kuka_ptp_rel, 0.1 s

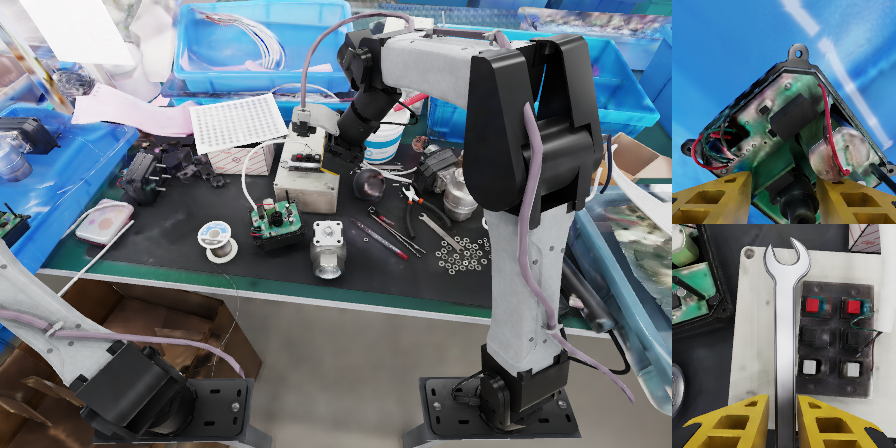R joints 22 121 100 -56 -26 -62, 396 15 108, 3 50 -87, 100 -4 1, 13. L joints 55 144 141 -88 1 15, 276 622 86, 1 -2 -100, 65 -76 2, 32. Camera -76 0 566, 59 0 -81, -1 -100 0

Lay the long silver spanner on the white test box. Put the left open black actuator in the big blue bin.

R: PTP_REL {A1 0.07, A2 -0.06, A3 -0.80, A4 1.08, A5 0.13, A6 -0.04}
R: GRIP(0.0)
L: PTP_REL {A1 -0.08, A2 -1.01, A3 0.61, A4 -0.56, A5 0.03, A6 -0.09}
L: GRIP(31.4)
